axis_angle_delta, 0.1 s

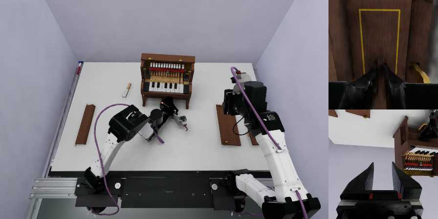R 288 -252 276, 80 15 -59, -18 98 0, 36. L 452 -27 82, 80 -59 3, 4 0 -100, 8. Camera -159 19 971, 51 -1 -86, 1 -100 1

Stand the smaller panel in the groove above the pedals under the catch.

right position: 0.0 0.0 0.0; gripper: 3.6
left position: 0.3 0.4 -0.1; rotation: -0.37 -0.49 0.79 1.1; gripper: 0.0
